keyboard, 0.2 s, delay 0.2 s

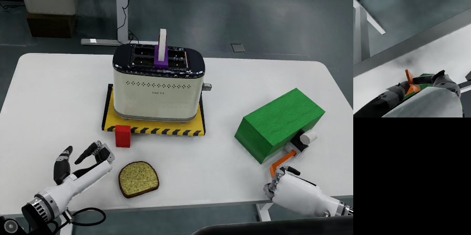R 338 667 345, -5 74 68, -93 -28 24, 1, tips 15 138 180, 21 163 202, 3 129 154, -17 138 147, -37 148 142. L -138 567 367, -23 18 96, 97 -2 24, 52, tips -29 95 198, -32 179 206, -4 124 152, 14 136 145, 32 148 139. Camera 690, 9 77 63, 99 -12 0

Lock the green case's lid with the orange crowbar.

R> d3 w2 x1 L> z4
